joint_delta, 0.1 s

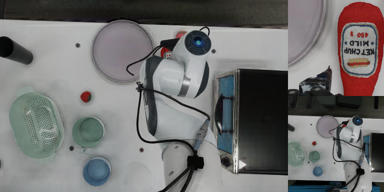R joints -12 43 3 -95 -1 136 -19, 668 -112 61, 0 1 -100, 16 -99 -1, 85. Camera 511 18 1054, 4 -1 -100, 1 -100 1

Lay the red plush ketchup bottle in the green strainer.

R502517498506498512503501
